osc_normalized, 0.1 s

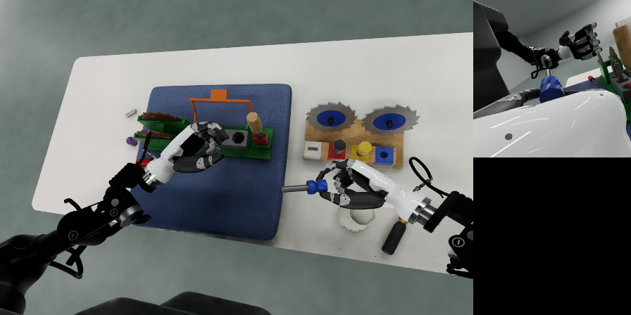R 316 -173 193, -16 97 18, 90 21 -38, 25, tips -36 123 221, -31 164 205, -40 120 159, -60 125 150, -80 130 142. L 361 9 261, 0 -91 42, 100 -4 -8, 32, tips 36 121 223, 31 169 208, 41 123 159, 61 128 151, 82 135 145. Camera 228 -136 745, 22 23 -95, 14 -97 -20

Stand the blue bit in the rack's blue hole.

[-0.011, -0.015, -0.004, -0.023, -0.010, 0.014, 1.00, 0.000, 0.000, 0.000, 0.000, 0.000, 0.000, 0.000, 0.000, 0.000, 0.000, 0.000, 0.000, 0.000, 0.000, 0.000, 0.004, 0.006, 0.001, -0.040, 0.066, 0.004, 0.20, 0.000, 0.000, 0.000, 0.000, 0.000, 0.000, 0.000, 0.000, 0.000, 0.000, 0.000, 0.000, 0.000, 0.000, 0.000]
